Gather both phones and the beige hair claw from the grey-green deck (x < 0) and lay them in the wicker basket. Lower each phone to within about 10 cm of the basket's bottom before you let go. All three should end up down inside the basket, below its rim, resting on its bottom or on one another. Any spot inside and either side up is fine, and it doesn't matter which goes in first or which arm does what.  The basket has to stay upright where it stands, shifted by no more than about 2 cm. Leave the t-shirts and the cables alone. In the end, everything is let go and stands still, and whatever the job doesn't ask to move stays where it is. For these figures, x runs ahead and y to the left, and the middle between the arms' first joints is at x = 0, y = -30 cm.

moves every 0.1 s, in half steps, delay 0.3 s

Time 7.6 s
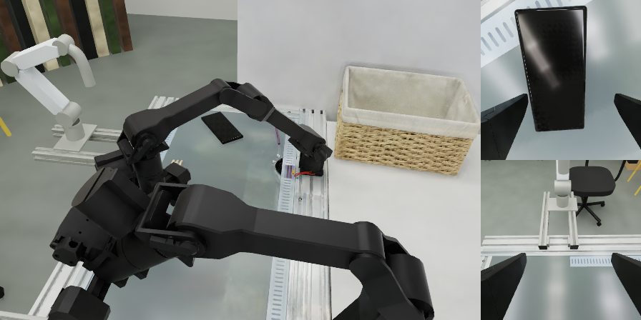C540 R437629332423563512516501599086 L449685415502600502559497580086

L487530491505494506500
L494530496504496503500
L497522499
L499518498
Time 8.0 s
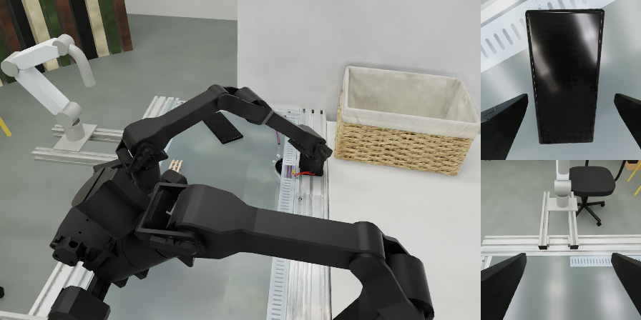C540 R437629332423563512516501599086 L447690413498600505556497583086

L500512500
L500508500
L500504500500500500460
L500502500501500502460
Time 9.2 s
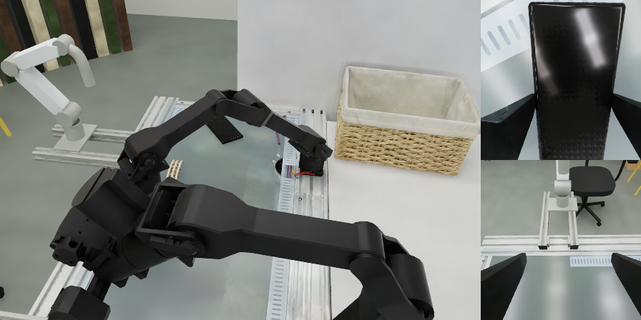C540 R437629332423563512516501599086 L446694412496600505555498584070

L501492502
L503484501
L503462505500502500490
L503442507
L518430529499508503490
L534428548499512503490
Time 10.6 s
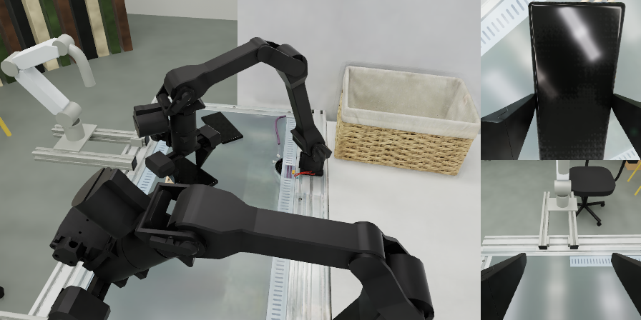C540 R437629332423563512516501599086 L468668441495600505572500569070

L577456600498522505490
L577456600500520504490
L577458598500520504490
L576460601503522505490
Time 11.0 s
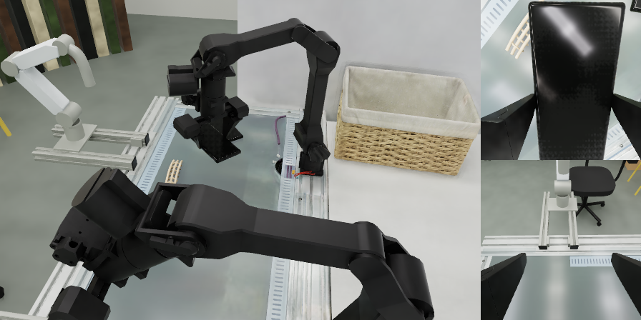C540 R437629332423563512516501599086 L483659461493600505582503557070

L577462603505522511490
L577462603510522515490
L577464598513522514490
L575468595515522513490
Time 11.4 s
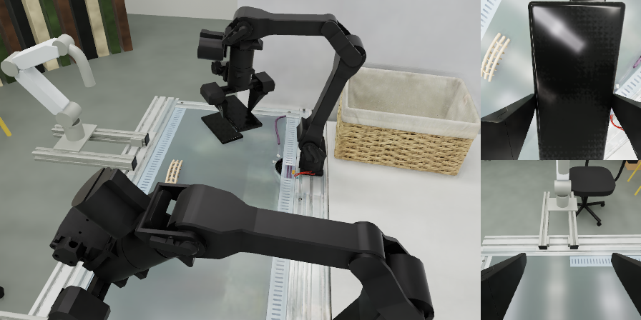C540 R437629332423563512516501599086 L498651482490599507590506544070

L578470587517522507490
L580472583518520505490
L589474573517520498490
L598476564517522494490
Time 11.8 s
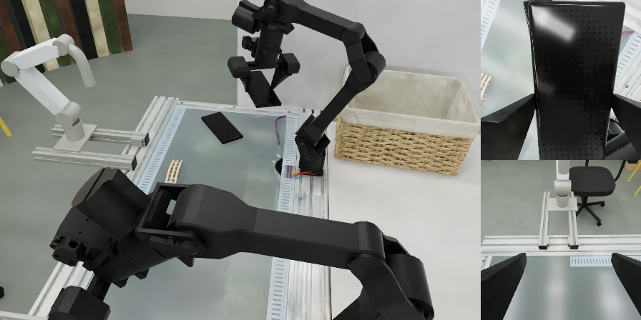C540 R437629332423563512516501599086 L514645501485597518595509531070

L602478550516522492490
L610480538513522489490
L613484523509520487490
L614486511508520485490
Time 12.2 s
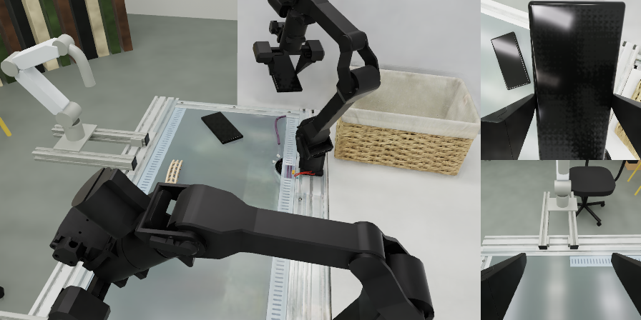C540 R437629332423563512516501599086 L530641512490595528598505518070

L616492501502522486490
L620494495497522486490
L624496491494524487490
L630498488488524490490
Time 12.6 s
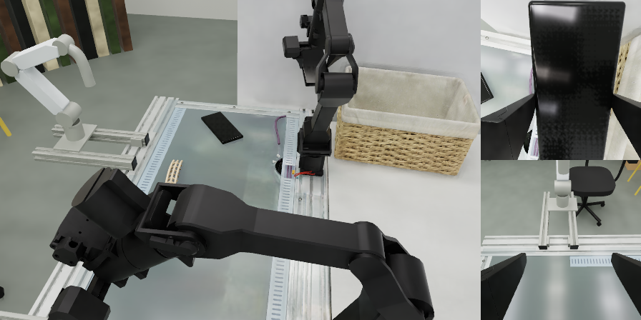C540 R437629332423563512516501599086 L555639516505594533600494501070

L632496487489524496490
L632496487489522501490
L624498489491516500490
L617498490493512499490
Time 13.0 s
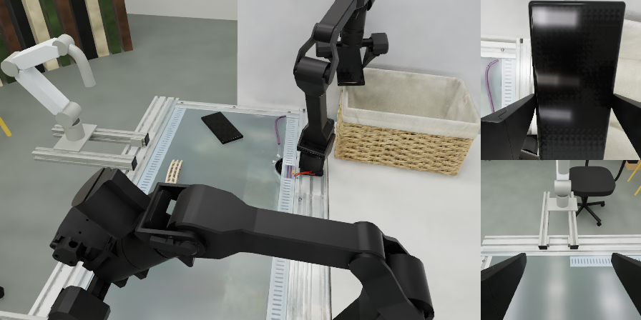C540 R437629332423563512516501599086 L581639514515596524598488486070

L594496492495506498490
L577496494
L549496496499500498490
L531496496
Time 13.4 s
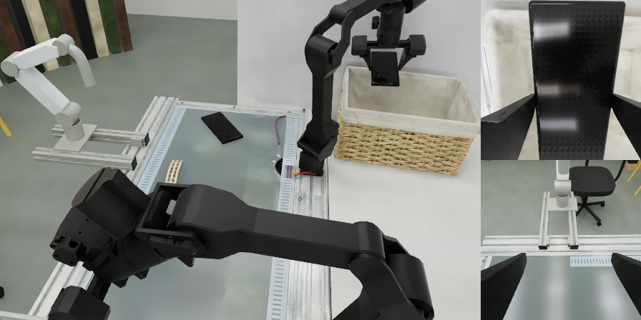C540 R437629332423563512516501599086 L604639512516597516597488477070

L513496498
L504496498
hold
L500496500
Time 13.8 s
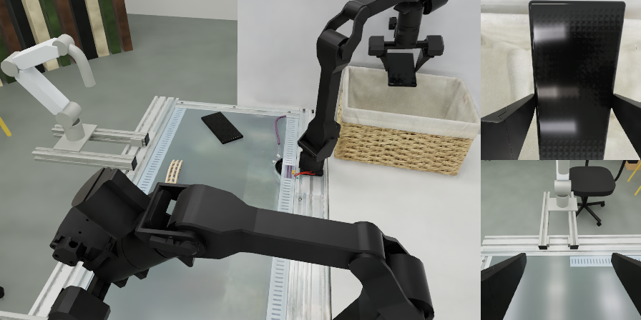C540 R437629332423563512516501599086 L611639511516598515597488477070

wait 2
L496506497498500501490
L494516492
L484540481494500505490
L475556472493500508490
L475580472491500513490
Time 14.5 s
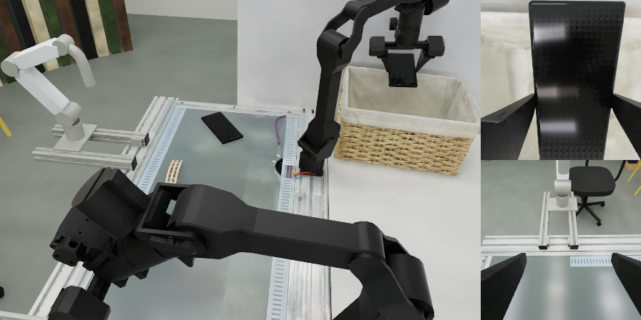C540 R437629332423563512516501599086 L610640511515598515597489477070

L480590476490500516490
L489608487490500516490
L496618497492500515490
L503614501495500509490
